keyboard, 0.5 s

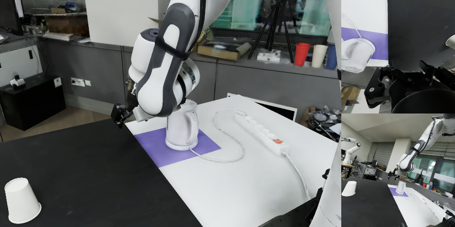R -123 432 787, -26 89 37, -83 -1 -56, 88. Camera 650, 0 45 89, 100 0 0

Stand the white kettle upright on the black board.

> d44 r3 w37 k2 e1 l1
